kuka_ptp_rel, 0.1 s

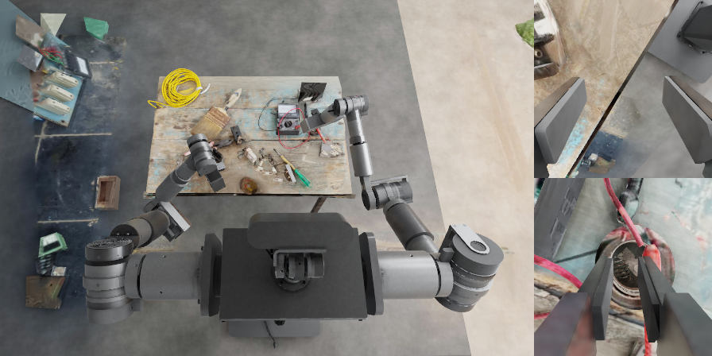R joints 145 -96 -99 -57 7 93 -9, 622 -156 48, 31 12 -94, 37 -93 0, 14. L joints -113 -90 140 -124 -27 137 -8, 362 239 108, -1 -1 -100, -86 -50 1, 44. Camera -43 55 1203, 35 -1 -94, 0 -100 1

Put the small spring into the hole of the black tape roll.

R: PTP_REL {A1 0.29, A2 -0.01, A3 0.10, A4 -0.87, A5 0.01, A6 1.16, A7 0.08}
R: GRIP(40.3)
L: GRIP(44.9)
